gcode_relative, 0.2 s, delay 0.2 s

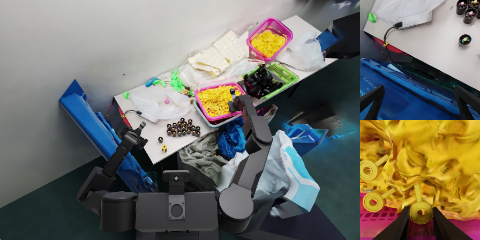R 650 -359 150, 27 8 -96, 26 -96 0, 31. L 448 231 191, 58 1 -81, -49 -80 -36, 99. Camera -117 -4 1301, 52 -1 -86, -2 -100 1

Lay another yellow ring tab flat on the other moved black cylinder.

T1 G91 G1 X-6.3 Y22.3 Z17.2 A-0.2 B0.0 C1.2 S25.9
